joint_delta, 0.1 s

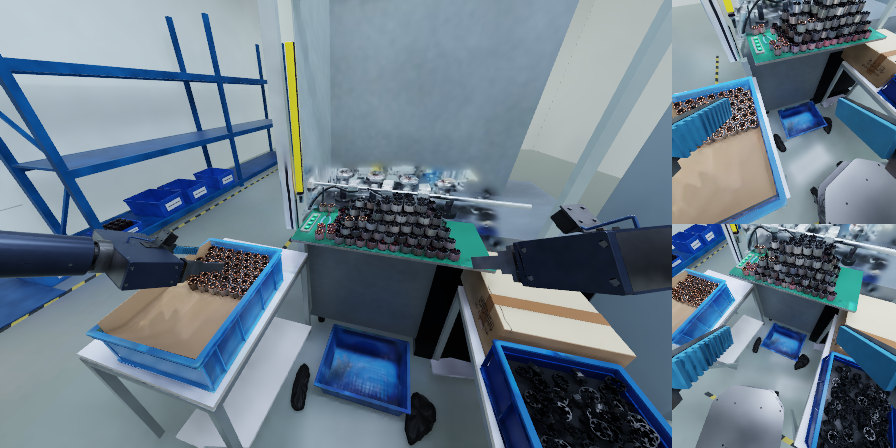R joints 99 77 125 119 136 -37 -127, 387 -248 536, 75 11 -65, 14 -99 0, 92. L joints -43 28 27 -135 -73 43 -51, 537 282 423, 67 -47 -57, -57 -82 0, 92. Torso joints 491. Base. Camera 143 0 738, 86 -1 -51, -1 -100 0

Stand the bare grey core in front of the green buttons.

R500500500500500500500499 B510499500
